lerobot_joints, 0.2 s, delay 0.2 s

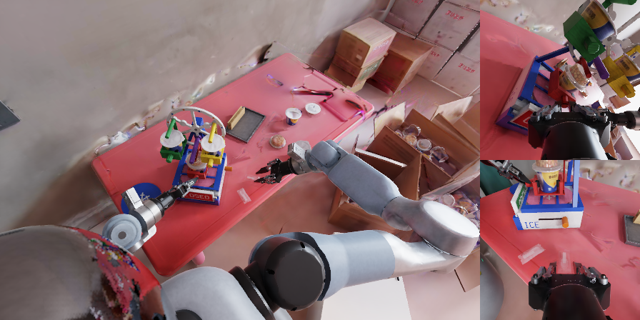R joints -120 29 72 98 38 -8 -49, 333 -448 17, 52 47 -71, 67 -74 0, 36. L joints 19 -66 37 -105 -99 21 -24, 421 -230 102, 31 -87 -40, -49 -50 71, 16. Camera -22 -100 883, 44 -33 -83, -59 -81 0
{"right_j1.pos": -119.9, "right_j2.pos": 28.6, "right_j3.pos": 72.1, "right_j4.pos": 98.2, "right_j5.pos": 37.7, "right_j6.pos": -7.6, "right_j7.pos": -48.8, "right_grip.pos": 35, "left_j1.pos": 18.9, "left_j2.pos": -65.6, "left_j3.pos": 37.1, "left_j4.pos": -104.9, "left_j5.pos": -99.3, "left_j6.pos": 20.8, "left_j7.pos": -23.8, "left_grip.pos": 15}

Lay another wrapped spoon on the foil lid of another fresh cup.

{"right_j1.pos": -118.6, "right_j2.pos": 26.8, "right_j3.pos": 69.8, "right_j4.pos": 97.3, "right_j5.pos": 38.2, "right_j6.pos": -6.9, "right_j7.pos": -48.3, "right_grip.pos": 34, "left_j1.pos": 18.9, "left_j2.pos": -65.6, "left_j3.pos": 37.1, "left_j4.pos": -104.9, "left_j5.pos": -99.3, "left_j6.pos": 20.8, "left_j7.pos": -23.8, "left_grip.pos": 0}
